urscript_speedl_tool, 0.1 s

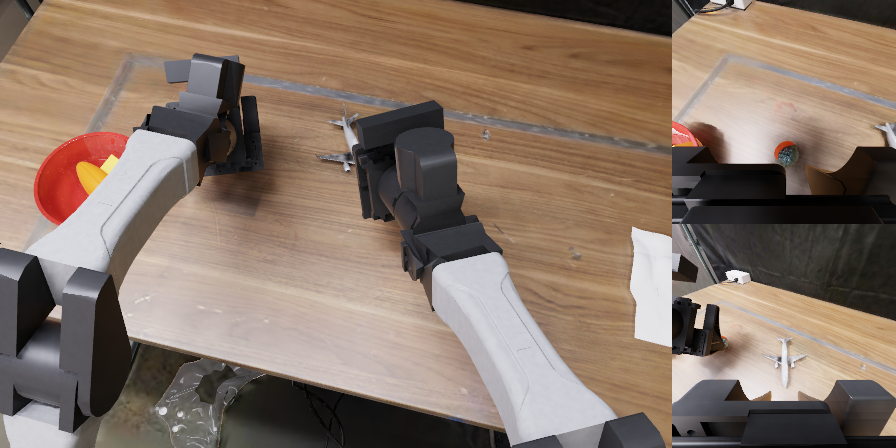R 62 662 405, -25 50 83, 96 -1 29, 40. L -164 713 466, -11 79 61, 99 2 14, 68. Camera 751, 0 89 46, 100 0 0

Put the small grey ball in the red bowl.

speedl(in_tool([0.006, 0.000, -0.023, 0.00, 0.00, 0.00]), a=5) # right
rq_move(117) # right
speedl(in_tool([0.006, 0.000, 0.041, 0.00, 0.00, 0.00]), a=5) # left
rq_move(21) # left
